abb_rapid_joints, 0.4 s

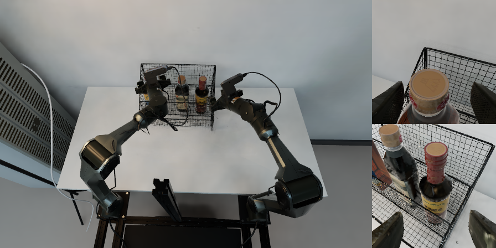R joints 18 78 -65 25 28 -31, 381 -125 278, 69 44 -57, 54 -84 0, 64. L joints -37 101 -81 77 51 -98, 471 149 283, 89 29 -35, 32 -95 2, 64. Camera -139 -31 982, 48 3 -87, 2 -100 -2
T_ROB_R: MoveAbsJ [17.6,77.7,-64.7,24.7,27.7,-31.5], vmax, fine, tool0;
T_ROB_R: g_MoveTo 64.0;
T_ROB_L: MoveAbsJ [-36.8,100.6,-81.0,76.8,51.2,-98.1], vmax, fine, tool0;
T_ROB_L: g_MoveTo 64.4;

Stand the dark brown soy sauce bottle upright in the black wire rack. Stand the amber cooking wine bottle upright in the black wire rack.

T_ROB_R: MoveAbsJ [17.1,77.0,-63.9,24.9,27.3,-31.4], vmax, fine, tool0;
T_ROB_R: g_MoveTo 64.4;
T_ROB_L: MoveAbsJ [-42.1,89.7,-71.5,77.3,50.8,-95.5], vmax, fine, tool0;
T_ROB_L: g_MoveTo 65.3;
